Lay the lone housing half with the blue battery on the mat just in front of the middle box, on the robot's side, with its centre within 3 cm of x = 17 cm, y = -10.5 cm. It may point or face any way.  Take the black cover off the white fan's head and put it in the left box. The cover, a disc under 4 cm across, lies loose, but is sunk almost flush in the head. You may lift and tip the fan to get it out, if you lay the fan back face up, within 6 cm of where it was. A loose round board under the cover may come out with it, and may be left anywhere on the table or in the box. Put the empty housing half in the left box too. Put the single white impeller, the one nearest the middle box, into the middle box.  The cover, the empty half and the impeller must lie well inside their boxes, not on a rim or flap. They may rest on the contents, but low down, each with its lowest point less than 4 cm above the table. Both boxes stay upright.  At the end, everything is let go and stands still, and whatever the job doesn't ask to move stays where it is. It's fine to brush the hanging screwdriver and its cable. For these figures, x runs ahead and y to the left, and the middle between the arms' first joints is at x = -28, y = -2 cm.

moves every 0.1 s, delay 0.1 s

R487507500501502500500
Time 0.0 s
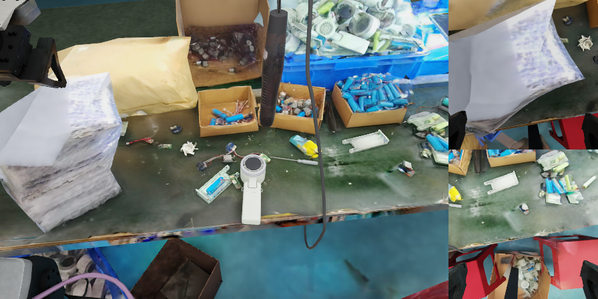C548 R597565333505589546600499492090 L422566350505589545599501487090

R473513499501504501500
R466516498501506501500
R465514498503510500491
R469513500505513500491
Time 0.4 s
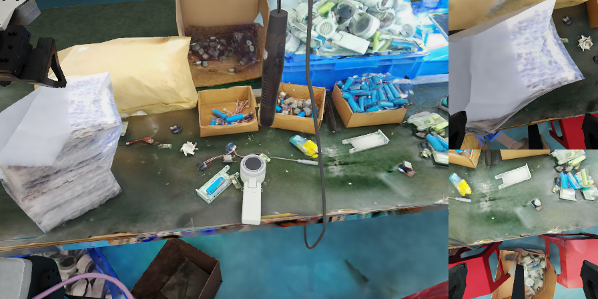C548 R588570332503590544600500494088 L422566350505589545599501487090

R468515501505514500495
R480510502505514500500
R480509503505515500495
R478510503506516500495
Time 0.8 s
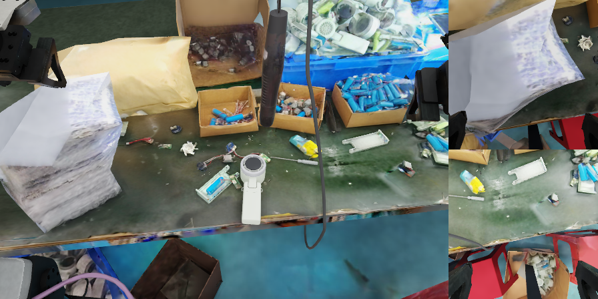C548 R576576332505589545599501488080 L422566350505589545599501487090

R469514502506515500500
R479511502505513500500
R480512504505514499500
R478514506504514499500
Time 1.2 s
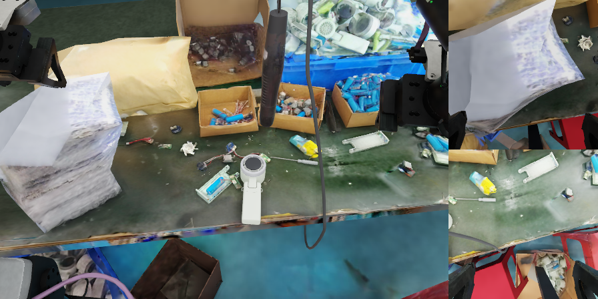C548 R565580332507588547598502480077 L422566350505589545599501487090

R468518504504513498500
R478514504503512498500
R479514504504513498492
R478513505505514498492
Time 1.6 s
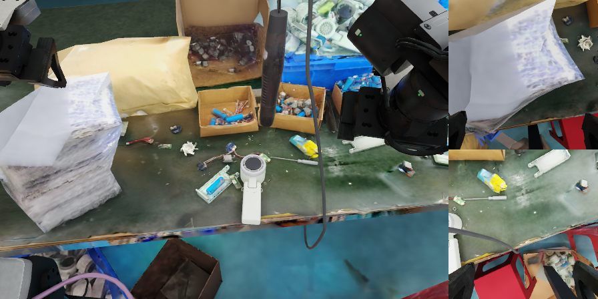C548 R554585332511588546596502474075 L422566350505589545599501487090

R469516505505513498496
R477512505505511499500
R478508508506512499500
R475505510507513500500
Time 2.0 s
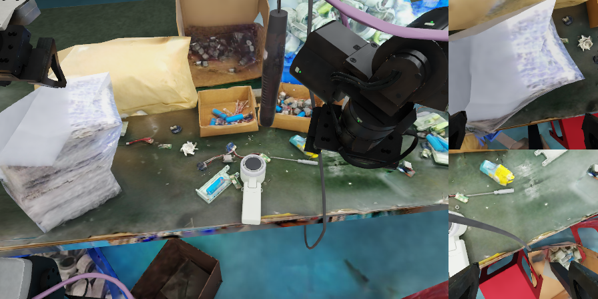C548 R545593332516588544594500466070 L422566350505589545599501487090

R467509511507512499500
R475508508506510499500
R477509508506510499493
R476509510506510499493
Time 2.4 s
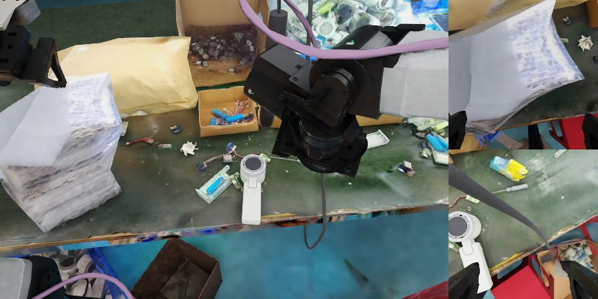C548 R534598334519587544591501458068 L422566350505589545599501487090

R468512512506510498495
R476510509505508497500
R477511508505508498500
R477511509506509498500
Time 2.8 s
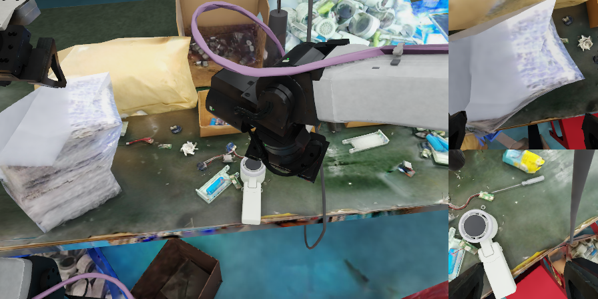C548 R524603337522587545588503452063 L422566350505589545599501487090

R471515511506510498500
R479513508505508497500
R480514507505508497500
R479513508506508498500
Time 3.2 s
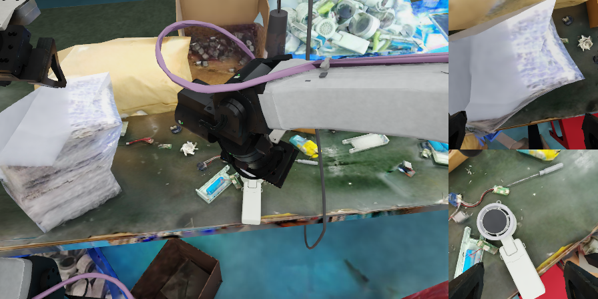C548 R514609340523586545584506446063 L422566350505589545599501487090

R472516510506509498500
R481515506505507496500
R482516505504507495500
R483516506504507495500
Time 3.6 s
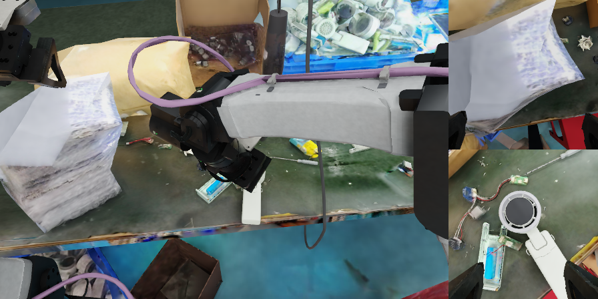C548 R504615343524586546579510440063 L422566350505589545599501487090

R480516508505507496500
R484516505504506495500
R491514502503505493500
R494510502503505493500
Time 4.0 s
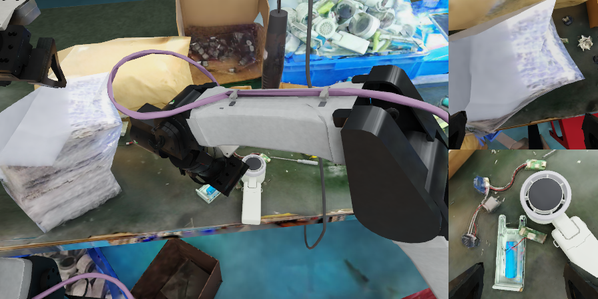C548 R495621346524585546575514436063 L422566350505589545599501487090

R497507501502504493500
R500506500502503492500
R503506499502502492500
R504506498502502492500
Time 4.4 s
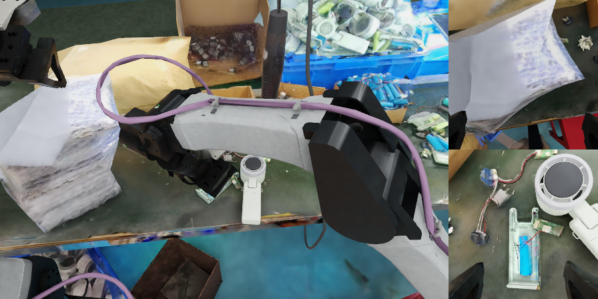C548 R490624348525585547572515433063 L422566350505589545599501487090

R504506498501501492500
R503506499501501492500
R503506499501501492500
R505505497501501492500
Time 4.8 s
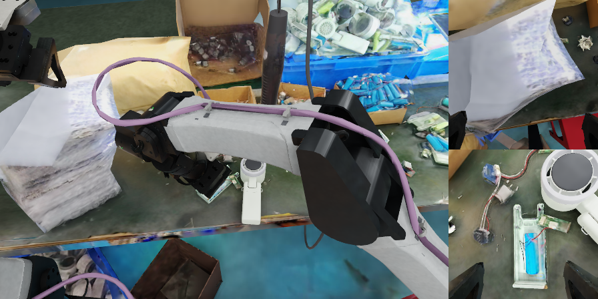C548 R488625349526585546571516432063 L422566350505589545599501487090

R508503496501500491500
R510502495501500491500
R509501496501500492500
R509501497501500492500
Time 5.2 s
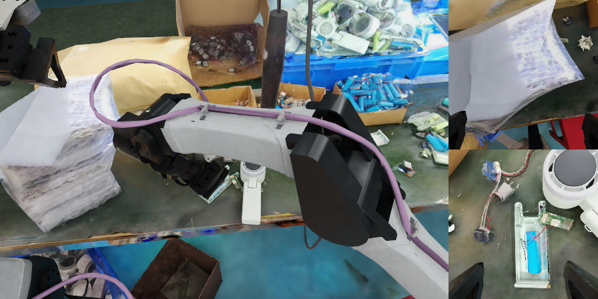C548 R487626348526585546571516431063 L422566350505589545599501487090

R509501497502500492500
R508502497501499493500
R506501498501499495500
R505501499500500497500
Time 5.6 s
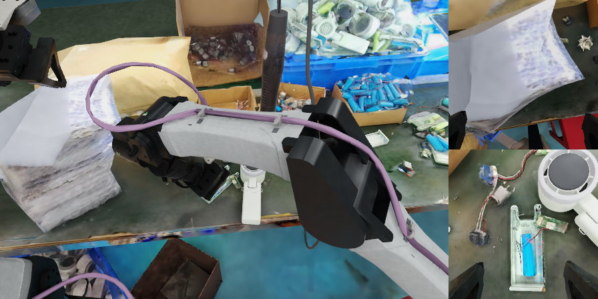C548 R489626348530583547571513431063 L422566350505589545599501487090

R504501500
R503502500
R501502500
hold
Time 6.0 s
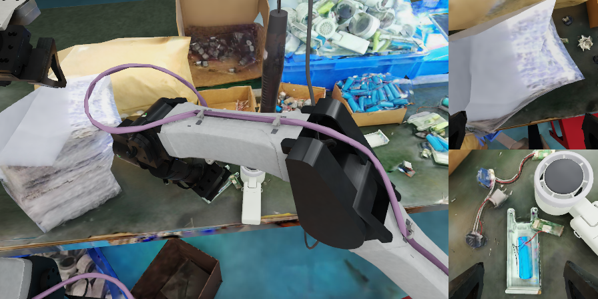C548 R490626348532582547572512431063 L422566350505589545599501487090

hold
R504512510500500496500
R507523520500500492500
R507523520500500492500
R507523516500500495500
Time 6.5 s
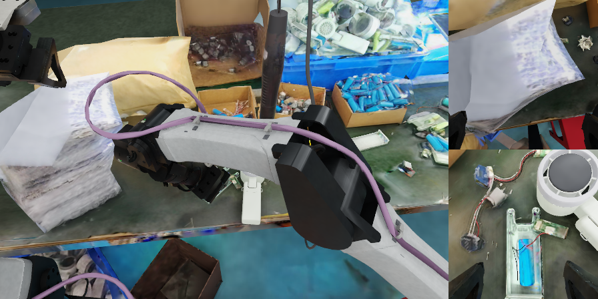C548 R490631350535581547572509431063 L422566350505589545599501487090

R506519510
R500514507
R497515505
R496514505
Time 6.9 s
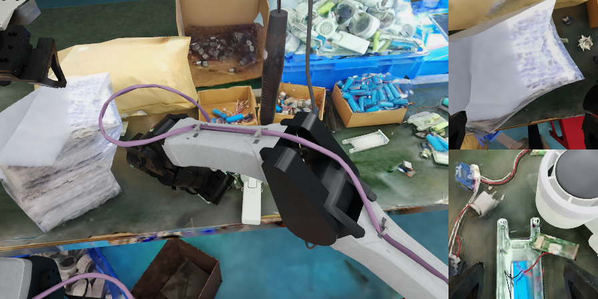C548 R493638352539580546571505430063 L422566350505589545599501487090

R497515504
R497511504
R497507504
R497505503
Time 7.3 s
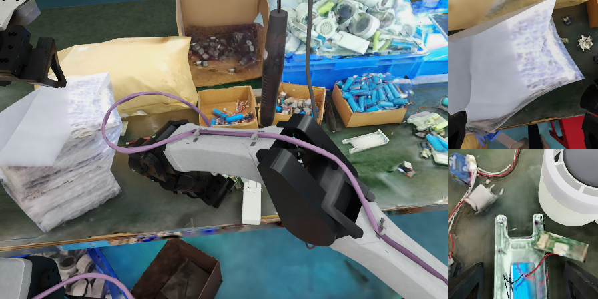C548 R493641353539579546571506430063 L422566350505589545599501487090

R497505503
R497505503
R497505502500499501494
R498505501500499501494
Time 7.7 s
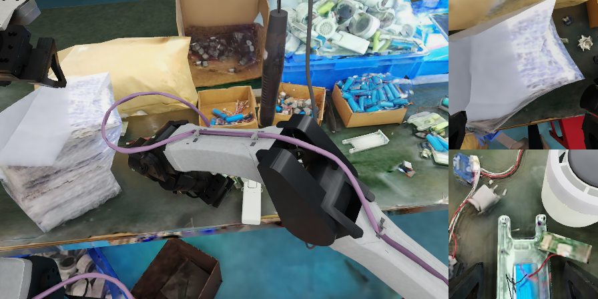C548 R492641353539579547572506431062 L422566350505589545599501487090

R498505500
R499504500
R499504498
R498504498
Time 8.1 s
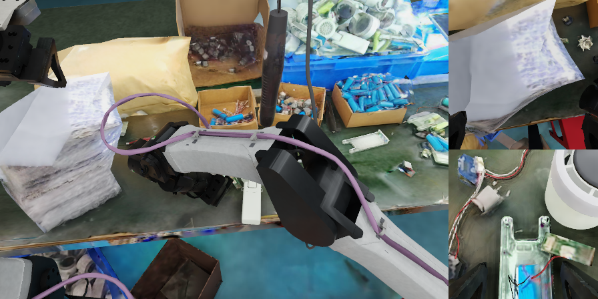C548 R492641354539578549573506432057 L422566350505589545599501487090

R498504497498501502460
R498504497498501502460
R498504497497501502460
R498504497498501502460
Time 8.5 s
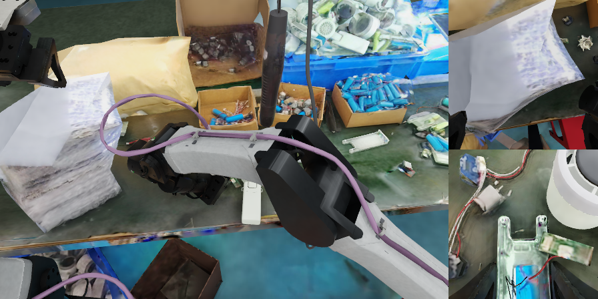C548 R492641354539578550574506433042 L422566350505589545599501487090

R498504497498501502460
R497490496498501502490
R497476495498501502490
R496466494498501502490
R497456494
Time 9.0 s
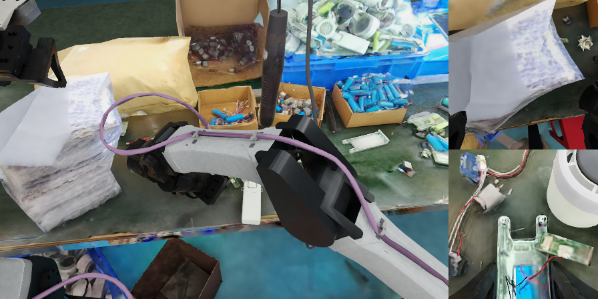C548 R491640353538579549573506432042 L422566350505589545599501487090

R500462495
R503472494
R505481493
R504483494
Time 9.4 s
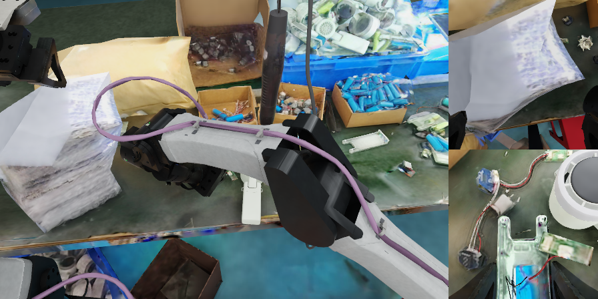C548 R490634354537579549573507432042 L422566350505589545599501487090

R502483495
R501483495
R500483496
R499486497
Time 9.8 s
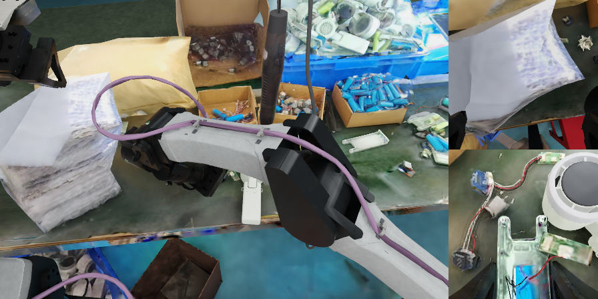C548 R492633353539579547573505432042 L422566350505589545599501487090

R499489498
R498490499
R498490501
R498491501
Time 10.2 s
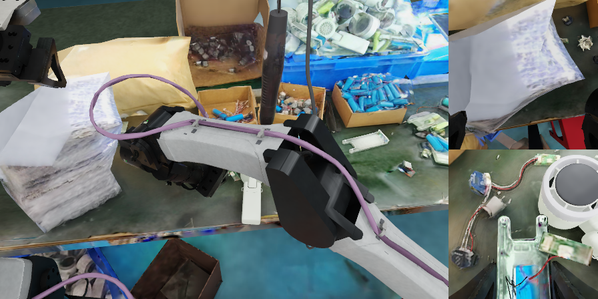C548 R492632352540579547573504431042 L422566350505589545599501487090

R498493501
R499496501
hold
R500502501
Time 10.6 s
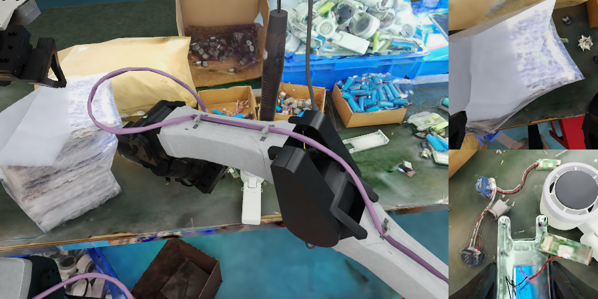C548 R491630352538579548573506432042 L422566350505589545599501487090

R500502500
R500502500
R500502500
R500502500
R500502500
R500502500
R500502500
R500502500
R500502500
R498491491499496499490
R497480481499493499490
R496472475499490499490
R501465473500488500490
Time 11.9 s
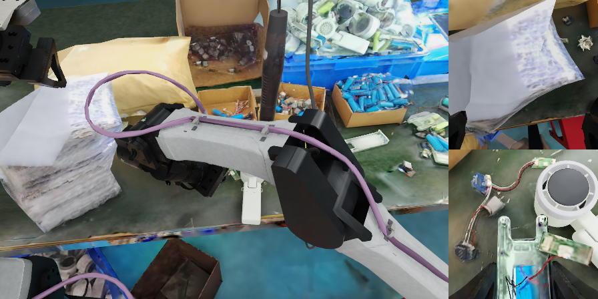C548 R492628349538579548575504434042 L422566350505589545599501487090

R509464475500487500490
R517468476500487499490
R511479487501490500490
R514484489499488501490
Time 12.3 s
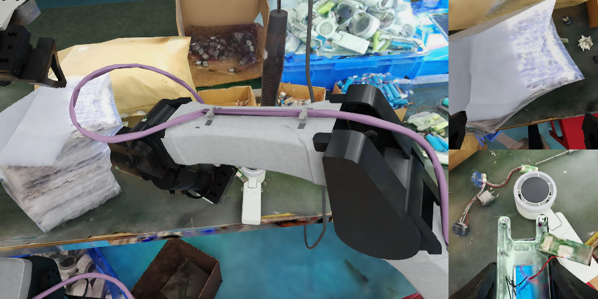C548 R495617339533579551582503443042 L422566350505589545599501487090

R520488488498485501490
R528488485496483500490
R527484486496483503490
R525484489496484504490
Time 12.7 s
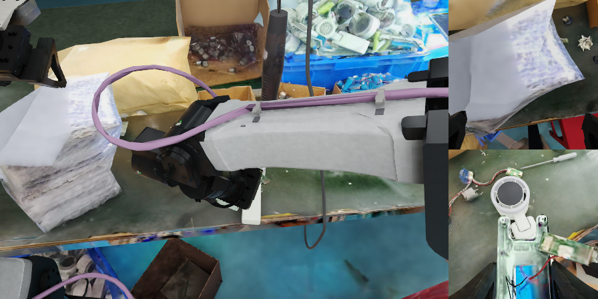C548 R505612332527581552589500454042 L422566350505589545599501487090

R529489490495484503490
R520495495496488501490
R522497496496488501490 L509505498502500500500
R525498494496487501490 L519510496504500500500
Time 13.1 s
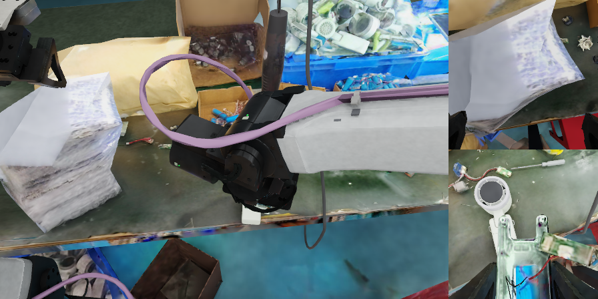C548 R514607328518583552594501466042 L423566350505589545599501487090

R535499490496486501490 L526513494506499500500
R525496495497489501490 L518504497507498500500
R523496497497488502490 L517503500509495500492
R524499498496486501490 L520507502510495500492
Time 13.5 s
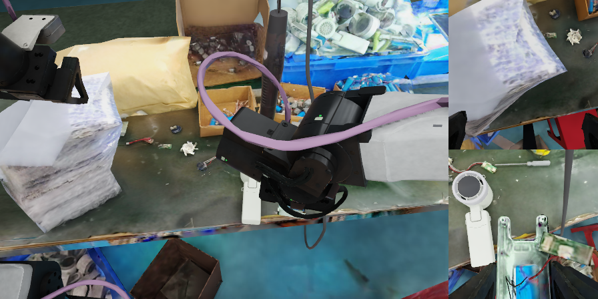C548 R526605324512585551597500476042 L431571347507588546599501483088

R535502494495484500490 L528513499510496500500
R525500497496487501490 L518506501509495500500
R522500499496484502490 L518505503511493500500
R524504501495481501490 L522509504512492499500
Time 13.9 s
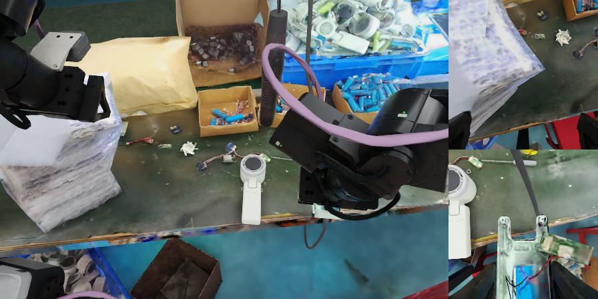C548 R537604322506587549599501486042 L440576345508586551598502482082

R528506501494481500490 L526513501512493499500
R528507508498480503490 L526513501513493498492
R523510515502477506490 L526511504515491498492
R519514517503477507490 L524510504514492498500
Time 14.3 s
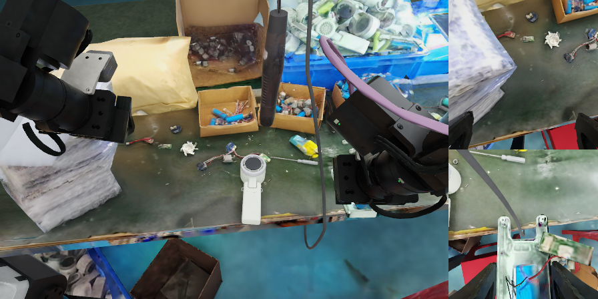C548 R550605322500589545600502498042 L450584342508582557598503481077

R508515528506476508490 L524510505515491497500
R496515539509475510490 L523510506515491497500
R490516546511475511490 L525511504515492496500
R485517550512476511490 L525511505516492496493
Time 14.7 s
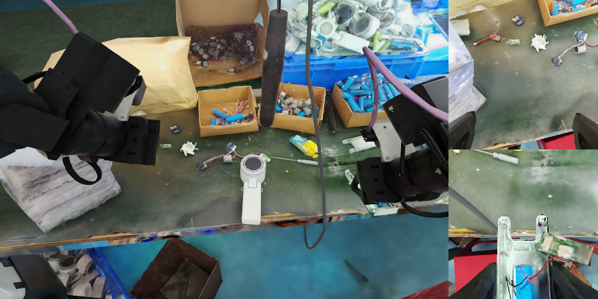C548 R559612327489589544599507511042 L459591339508577564598505482075

R481514553513476512490 L525512505516492496493
R479512555515477512490 L525514505515492496500
R481505543514481510490 L517505507513492496500
R480502543513483508490 L518504507513492496500
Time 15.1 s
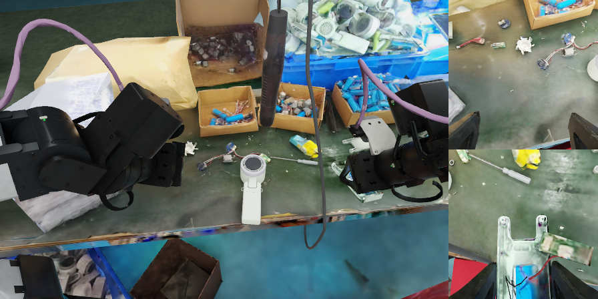C548 R558620339475586544595514527042 L469599337508570571598506482069

R479501546512483506490 L521506506514493495500
R478505553511483505490 L526513502514495496500
R482499545511487505490 L517509503511495497500
R480495545511487504490 L518505504512494496493
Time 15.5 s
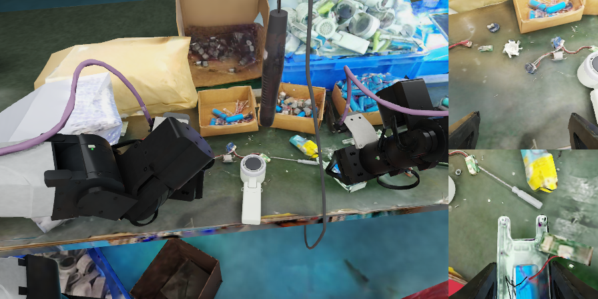C548 R554626348466584543590516540042 L476605336509564576598506484069

R476495546510487502490 L522504504513494495493
R472499552509486501490 L527511500513495496500
R477500540508488501490 L518509501510495497500
R474501536506488501490 L519506502511495496500
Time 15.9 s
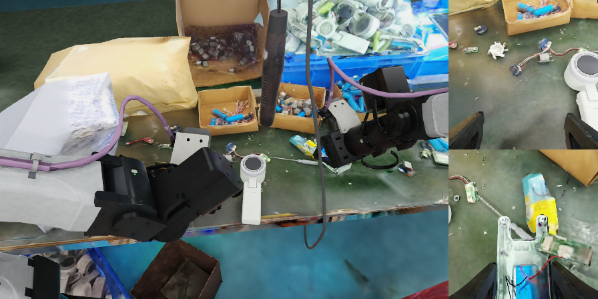C548 R549626361463582544587513548042 L484610335509558581599506485062

R472502536505487500490 L522505502513495496500
R467504543505486499490 L528511499513496497500
R474505531504488500490 L521505500511496497500
R478509521502491500490 L525500502512496494500
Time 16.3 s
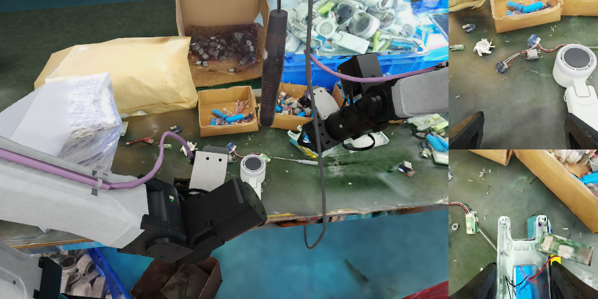C548 R542627372461581543582509557042 L491617333509553584599508485062

R481511514501493501490 L528497503513496493500
R479512516501494501490 L530501501513497494500
R480511516501494501490 L525502500511497496500
R482510515501495501490 L520498501510496496500
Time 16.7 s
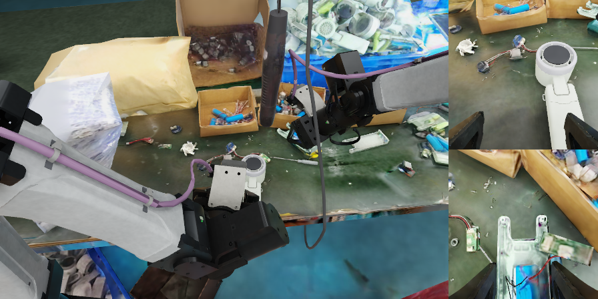C548 R537629376460582541579508561042 L498621332510547588599506485062

R485509513502497501490 L518495502510496496500
R487510511501497501490 L514496502509496496500
R488510510 L510497501508497498500
R489509511 L509497501507497498500
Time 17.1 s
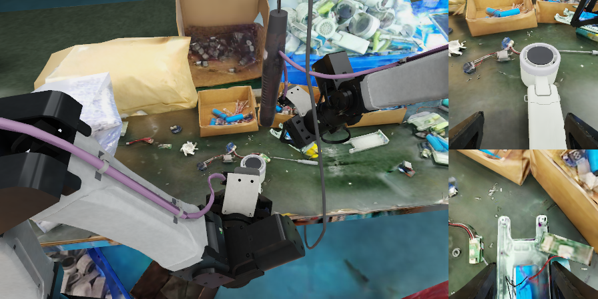C548 R534631378459582540577508563042 L504623332511542590599504486062

R489509511 L509496501507497499500
R489509510 L510497501506497499500
R489508511502499502490 L509498500506498499500
R491507511502500502490 L505497501506498499500
